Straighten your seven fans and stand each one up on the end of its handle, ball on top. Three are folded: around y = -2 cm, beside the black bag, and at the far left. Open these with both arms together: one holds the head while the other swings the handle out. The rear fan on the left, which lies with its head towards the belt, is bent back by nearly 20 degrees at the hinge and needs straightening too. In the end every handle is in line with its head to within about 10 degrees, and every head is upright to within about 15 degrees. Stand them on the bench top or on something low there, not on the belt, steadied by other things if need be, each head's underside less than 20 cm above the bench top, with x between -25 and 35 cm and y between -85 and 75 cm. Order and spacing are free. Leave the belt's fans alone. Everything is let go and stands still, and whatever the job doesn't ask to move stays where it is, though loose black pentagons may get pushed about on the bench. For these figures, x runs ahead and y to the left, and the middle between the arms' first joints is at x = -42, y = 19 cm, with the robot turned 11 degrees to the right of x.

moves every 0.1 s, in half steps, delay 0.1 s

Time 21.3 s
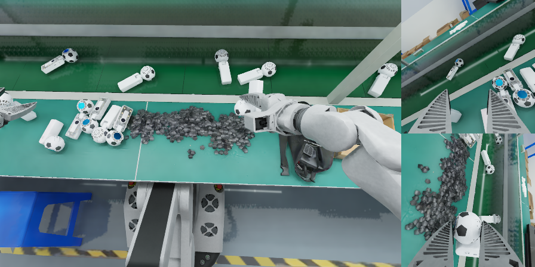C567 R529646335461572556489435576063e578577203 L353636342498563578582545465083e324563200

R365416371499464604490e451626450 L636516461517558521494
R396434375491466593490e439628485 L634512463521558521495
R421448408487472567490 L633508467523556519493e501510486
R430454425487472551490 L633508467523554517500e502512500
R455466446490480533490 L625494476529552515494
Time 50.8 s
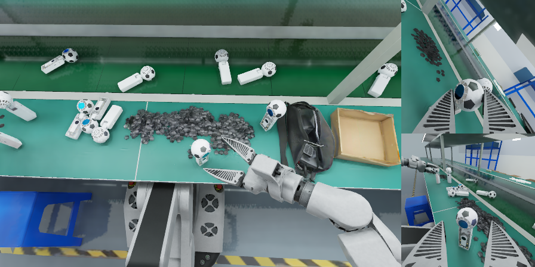C567 R507649297424543549552493585099e570591171 L307654322474530592551424539064e375623173

L504504500500502500538
L502502500498500500531
L502502500498500500507
hold
hold
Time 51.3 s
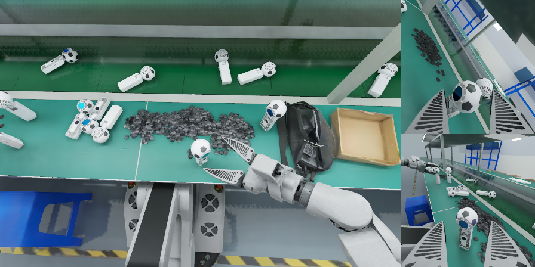C567 R507649297424543549552493585099e570591171 L307654322474530592552424539100e375623172

hold
L505498488
L507492478
L512484451
L516480429
L530480424496506508500
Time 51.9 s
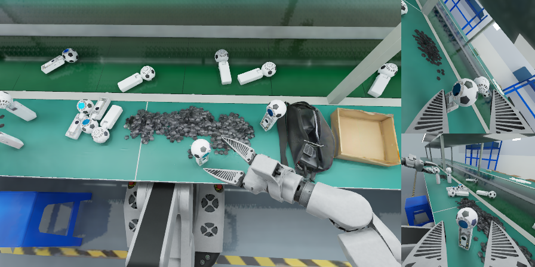C567 R507649297424543549552493585099e570591171 L309651316475529592552424538100e377622167

L542476430493512514500
L556476451490524531500
L569478470488536545500e458442430
L572484490491542553500e441440443
L566488501495544558500
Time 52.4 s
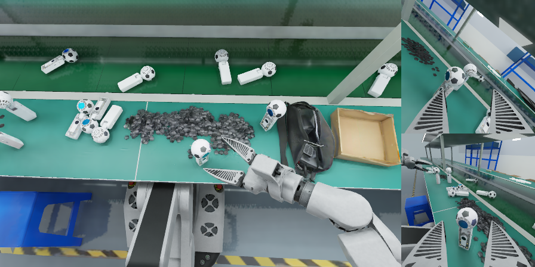C567 R507649297424543549552493585099e570591171 L324646305487531594576442529100e375612151

L567492513499546560500
L565496521501546560500
L563502525501544560496
L561502527501546560500
L562502529501546558500
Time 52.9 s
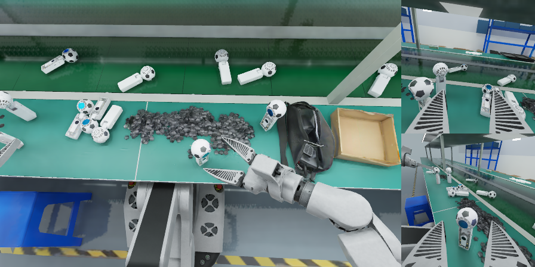C567 R507649297424543549552493585099e570591171 L341646309510531594599493492097e360602148

L560504531501546558500
L560506531501548556500
L558508531501548556500
L556510531499550554500
L554508533497550554500e426446578
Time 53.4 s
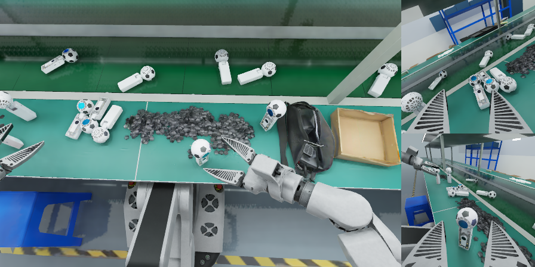C567 R507649297424543549552493585099e570591171 L356650316530543585578540453096e342593160

L550508534497550554500e430438588
L554510529497552552500
L550510530495554552495
L548508530495556552495
L544506532495558550500
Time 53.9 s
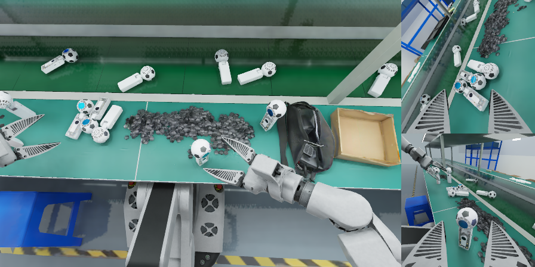C567 R507649297424543549552493585099e570591171 L370655322540564565524562425092e328579183

L542506532493558550500
L534498534495558550500
L530490539496558548500e512454626
L525476549498558544500e521532605
L545476554498564542500e534566618
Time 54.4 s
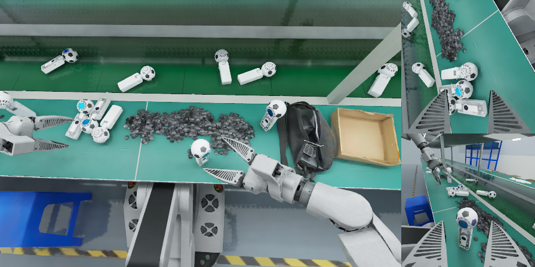C567 R507649297424543549552493585099e570591171 L378665323535586537462549422090e327562215

L559482551496574544500e551558642
L565482553494580546500e568536659
L562484545496580540500e572504653
L560484537498574534500e571468635
L542480530501548520500
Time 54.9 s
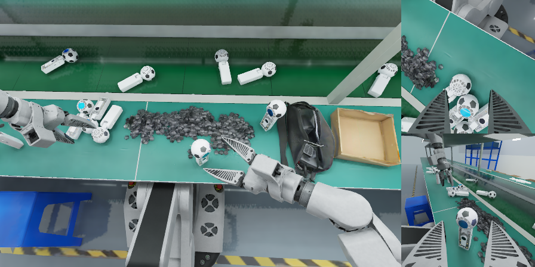C567 R507649297424543549552493585099e570591171 L389671324516598510412519457090e337572242

L523480523503530510500
L510494507500514504500
L504494506
L500498504
hold
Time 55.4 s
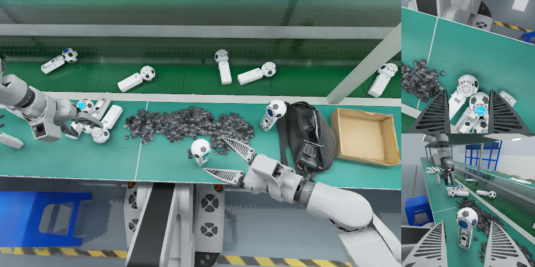C567 R507649297424543549552493585099e570591171 L393669327511599508404513474090e344568253

hold
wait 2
L504510502500500502500
L506520504500498504500
L510534503498496504500
L512544503496496504500e519492523
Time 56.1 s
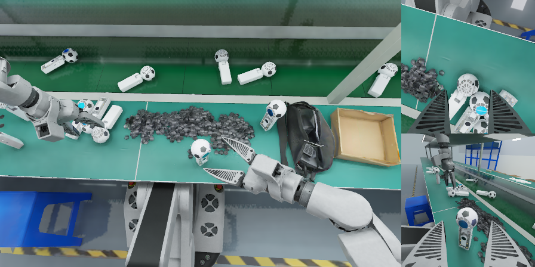C567 R507649297424543549552493585099e570591171 L393672328509599508404511474090e345568254

L514540501e517484521
L505516520
L503520512
L504528502
L504530500e509490512
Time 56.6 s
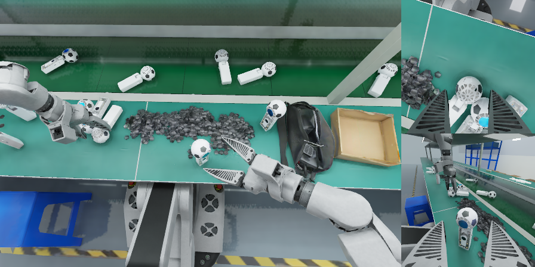C567 R507649297424543549552493585099e570591171 L395680329507599507404509473090e349568257

L504530500e509488514
L501508516
L500510508
L502508502500498500460
L500504500500498500460
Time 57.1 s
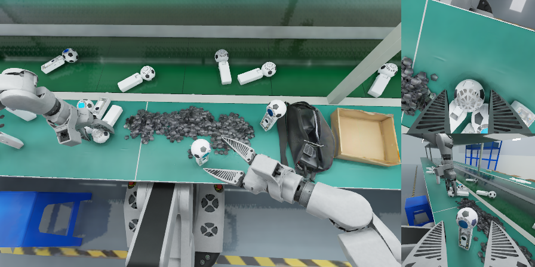C567 R507649297424543549552493585099e570591171 L396686329507599507404509473080e350568259

L500504500500498500460
L500504500500500500460
L500504500500500500460
L502504500500498500460
L500492498
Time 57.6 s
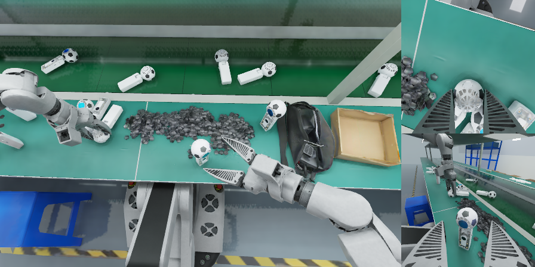C567 R507649297424543549552493585099e570591171 L395686329507599507404509472065e350567259

L500482498
L491458484505484490490e450468462
L483438477509472482490e418454428
L456434468515456471490
L450440458518444461490
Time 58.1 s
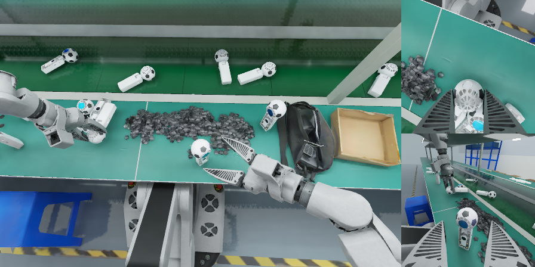C567 R507649297424543549552493585099e570591171 L395676326516598513410520461065e341562250

L431458449514442457490
L438462455506446456490
L447484473507466478490
L459502446504458462490e486524373
L446500425503444442490e474598305
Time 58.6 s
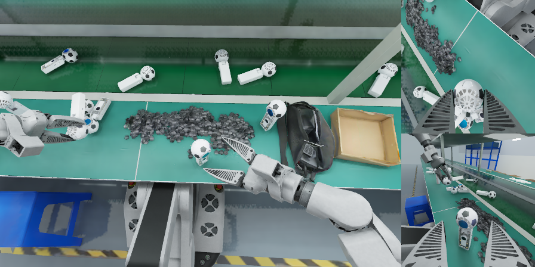C567 R507649297424543549552493585099e570591171 L387663324535587534437549440065e327554223

L428484422504430424490e478626265
L395470413503414408490e486636232
L341470404497400396490e496622220
L291472401491392394490e508598223
L267480400485394397490e520572255
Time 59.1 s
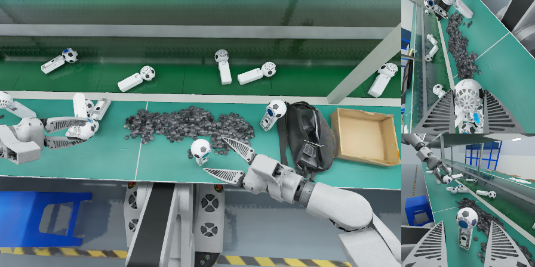C567 R507649297424543549552493585099e570591171 L395655321558567547475569432065e326571205

L285492403479406405490e528550306
L354512419476434423490e528530384
L424498456483458437490
L441482479483466441490
L439486481477468439490
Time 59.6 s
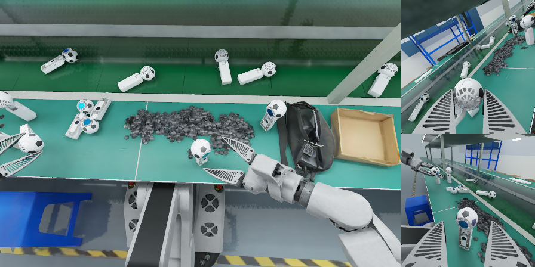C567 R507649297424543549552493585099e570591171 L360649307556533576562543435064e330582172

L435490485473468441490
L435492489469466442490
L440498493465468440490
L444504493465470440490
L446512505469472442490
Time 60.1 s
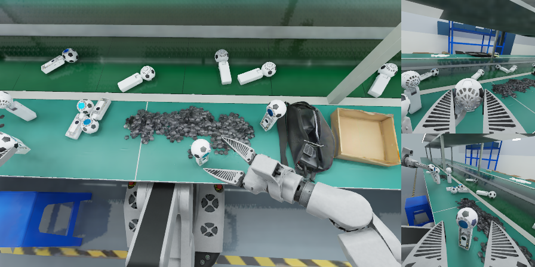C567 R507649297424543549552493585099e570591171 L343645305547524585588485455064e332581166

L451520515471474441490
L461520518480480457490
L477516517491488474490
L491508510497494488490
L496500506
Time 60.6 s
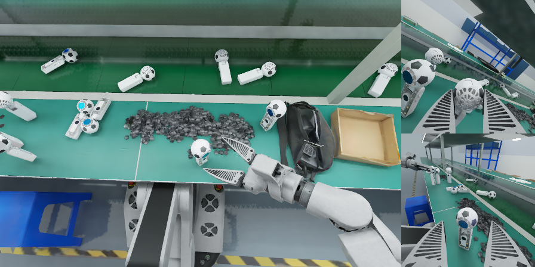C567 R507649297424543549552493585099e570591171 L334649308541523588581446476064e331582168

hold
hold
hold
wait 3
L500510496
L500518492
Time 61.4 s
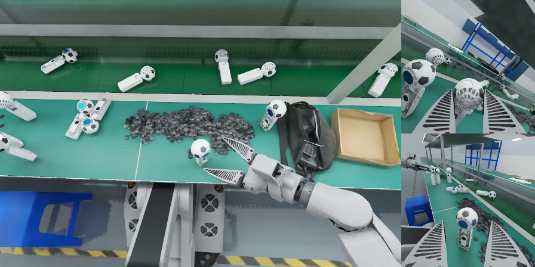C567 R507649297424543549552493585099e570591171 L333649309541522589580445477064e331582169

L498522492498500502490
L498522492
L500516496
L500510500
hold
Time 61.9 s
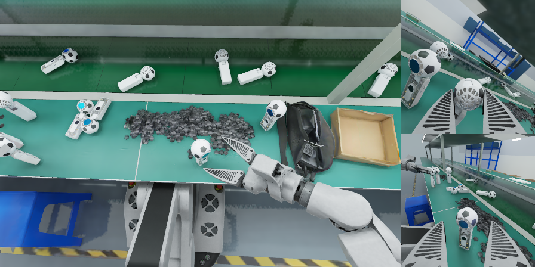C567 R507649297424543549552493585099e570591171 L333655307540524588581445478064e332584169

hold
L500498500502502502538
L500498500502502502538
L500498500500500500532
L502500500500500500507
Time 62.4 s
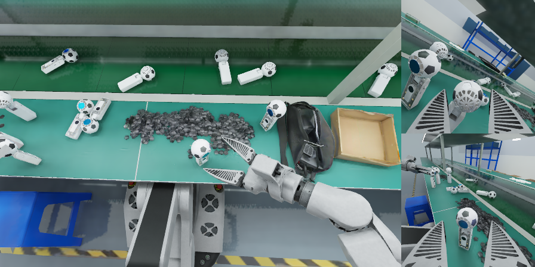C567 R507649297424543549552493585099e570591171 L333655307541523588581445477096e332584170

hold
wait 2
L493498488
L489494477
L478490453
L473486433
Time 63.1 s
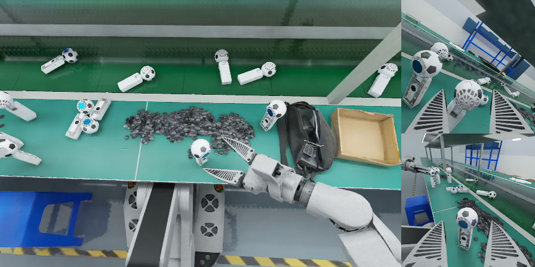C567 R507649297424543549552493585099e570591171 L331654304541523588581446477100e332583168

L477470435498500502500
L483452445498500504500
L509430474502500508493
L528416499507498512493
L551424527511498519491
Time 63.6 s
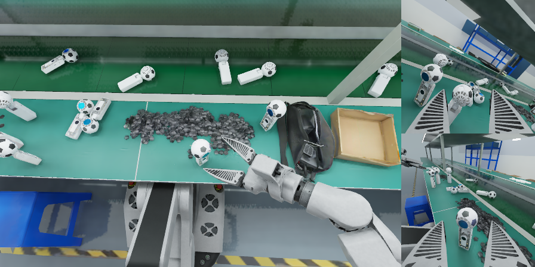C567 R507649297424543549552493585099e570591171 L328640294539523589584451476094e333573157

L564440545513498525495
L573464562500500534493
L578488570486500541495
L585522566466504544492
L581544560452508542495
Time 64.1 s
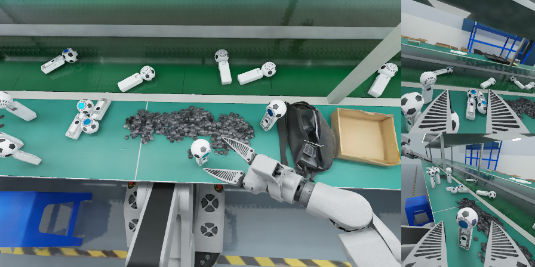C567 R507649297424543549552493585099e570591171 L342630309527536589595478480079e333566157

L583568552442514539493
L576582546434514537495e457434708
L564590547436516533500
L549588550442516531500
L530550537465512520500
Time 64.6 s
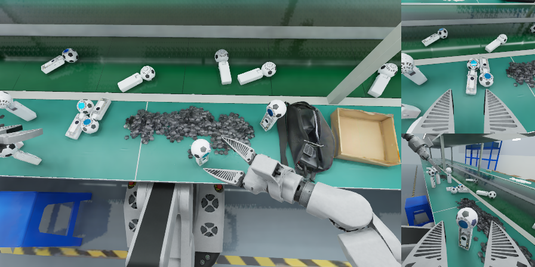C567 R507649297424543549552493585099e570591171 L359651319517582555597495478070e323551195

L517548553469510520500e520562655
L514564571463510524500e536610686
L524568571465512520500e540602686
L550564578469516518500e548584690
L564534581477520515500e545556674
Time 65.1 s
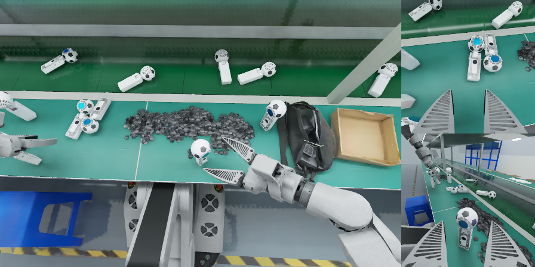C567 R507649297424543549552493585099e570591171 L357668317511591539598497480070e325560212

L562506579485522515500e542530648
L550480574493518512500e534508612
L531464562500512508500e522496571
L511458550506504502500
L499488510
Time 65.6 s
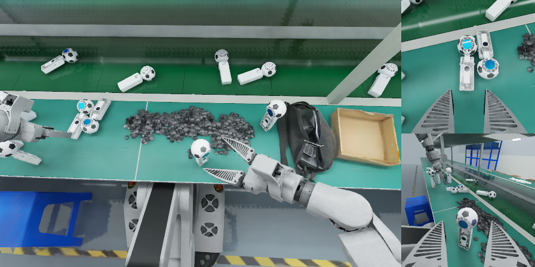C567 R507649297424543549552493585099e570591171 L364671327508595531596501471070e330566231

hold
hold
hold
L500514502496500498500
L500526508494500498500
L501534514492500498500
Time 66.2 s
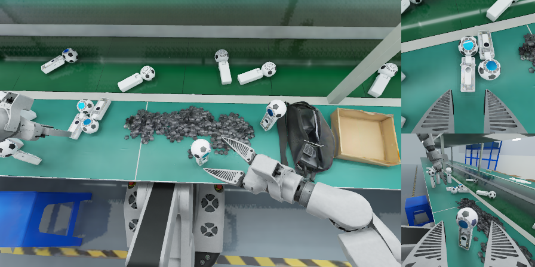C567 R507649297424543549552493585099e570591171 L364673327508595529596501471070e331567233

L503538516492500498500e518494543
L507530516e514486531
L502508532
L501514522
L503522514
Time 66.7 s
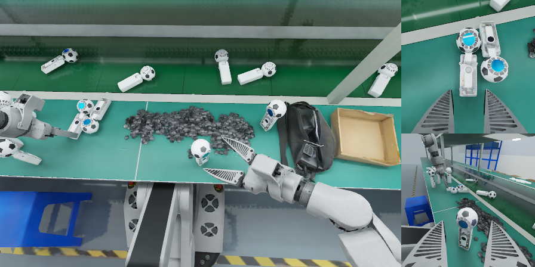C567 R507649297424543549552493585099e570591171 L364681329509597524596499471070e335567240

L505524512
L505524512e507492516
L505520510e505488514
L497500522
L499500514502500500460
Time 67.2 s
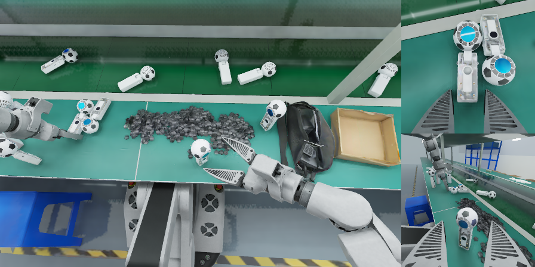C567 R507649297424543549552493585099e570591171 L365688331509597524596499470070e336567243

L498502504502500500460
L502498504502500500460
L500498502500500500460
L502498502500500500460
L502498502500500500460
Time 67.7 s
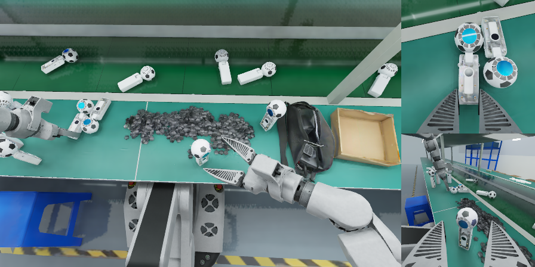C567 R507649297424543549552493585099e570592171 L365688332509597524596499470044e336567243

R490488499510496501500 L500488502
R482474497518492505500 L500478500
R466444494534486508500 L504444500508510498490
R454420494549482512500 L508416496514518499490
R444412495553482513496 L522402491526532499490
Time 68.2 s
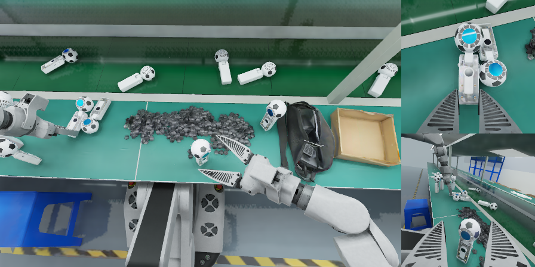C567 R501641295419530550545479587099e567596170 L366680331511596527594499466044e334563239

R442412503553486513500 L543400484534544498490
R454432506539492510500e459554518 L561414475538550500490
R468454510524496509500e467540516 L579428472540552498490
R482478507512498505500 L605466445538556498490e484524391
R496492504 L636474427544566498490e482562379
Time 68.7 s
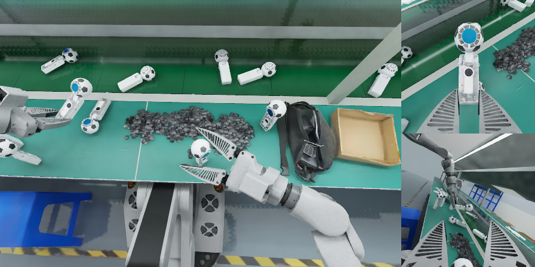C567 R489625295413506548541456580095e558607172 L377655334524584549579512440044e327552221

L666468421554576497490e481584371
L682464411560580495490e483592371
L683466405562576495490e488590384
L679476403560570495490e496578412
L666488415548556492490e506566456
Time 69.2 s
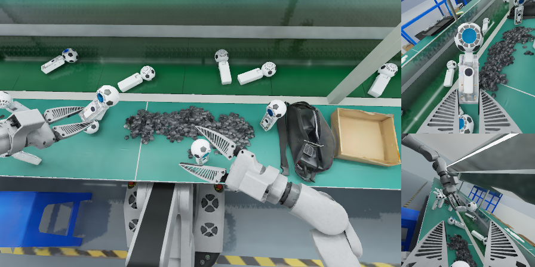C567 R489624295413505548541455579095e558608172 L408646327550562561546541421043e325565206

L641486447537540488490
L621472482537530488490
L620468492539528488490
L614470498536524490490e531584524
L610470500532520490490
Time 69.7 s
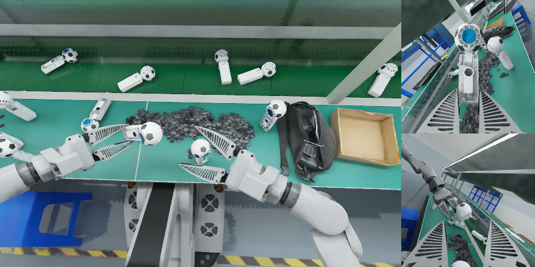C567 R489625295412506548541455579095e558608173 L443646314574537555522564427043e328581205

L582478502524512491490
L554480505516508491490
L524488507508504496490
L508492506
L502496502
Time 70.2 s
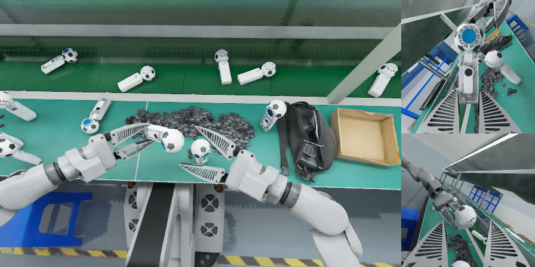C567 R489625295412506548541455579095e558608173 L458644313581526553520573435043e334594208

hold
hold
R486500503
R472500507
R457496518498500500500
R447498525
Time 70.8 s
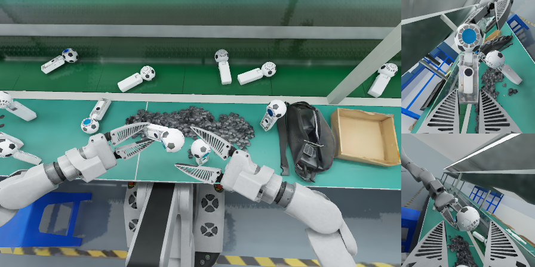C567 R485625295412506547540454580095e557609173 L459643314581525553520573435043e334594208

R453498526
R461496528
R471496525
R481496519
R493498512500502500460
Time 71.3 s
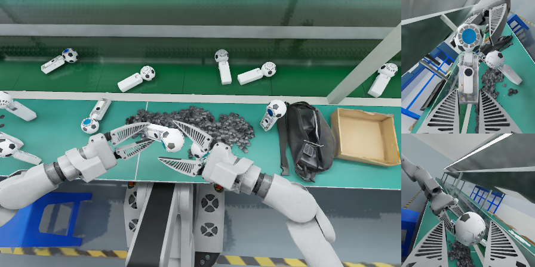C567 R474625300412506547539455580095e555612177 L459643314581525553520573435043e334594209

R498498508500502500460
R500502504500500500460
R500502504500500500460
R500500502498500500460
R502500502498502500460
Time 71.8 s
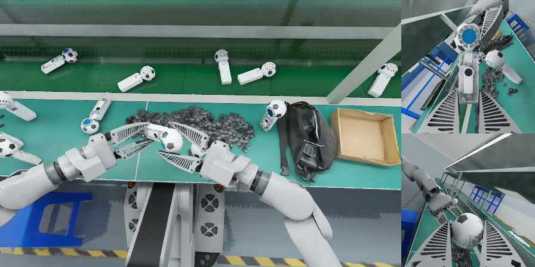C567 R473625301412506547540454580073e554612178 L458644314581525553520574435043e335594209

L502500502500502498490
L504500504502506494490
L510502507503514488490
L513502511505518484490
L515500513505520482490
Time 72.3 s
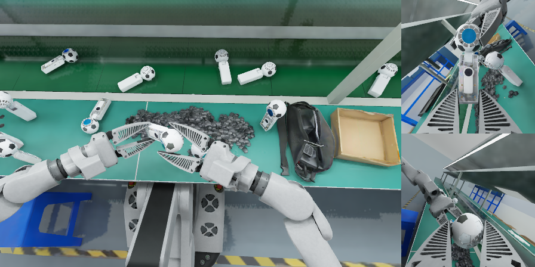C567 R473625301412506547540455580073e555612177 L459645315585520548520573435043e337597213

L517500515507522482490
L519496515507522482490
L519494515507520482490
L515494511505516486490
L510494509504510492490
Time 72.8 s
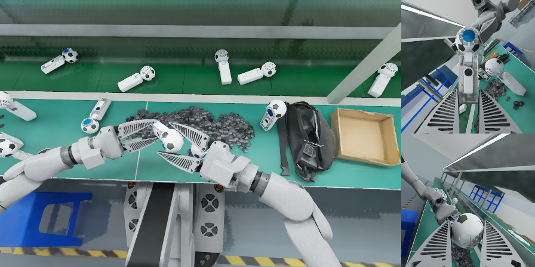C567 R473625301412506547540455580073e555612177 L463646317595504532520573434043e349604228

L506494506502504496490
L502496502
hold
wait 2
L500500500500500500526
L500500500500500500526
